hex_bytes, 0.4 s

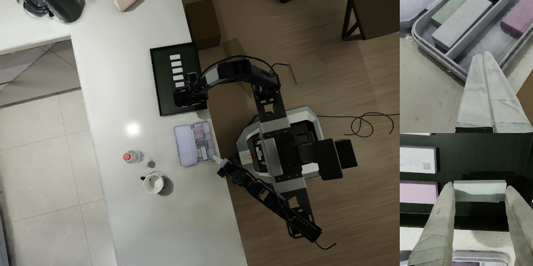R -22 1190 279, -4 99 16, 98 1 22, 39. L 79 1213 -17, -71 41 57, 63 0 78, 0. Camera 1234, 0 100 9, 100 0 0

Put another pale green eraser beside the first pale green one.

8408128557ED803897AA2800800800800800800FFF
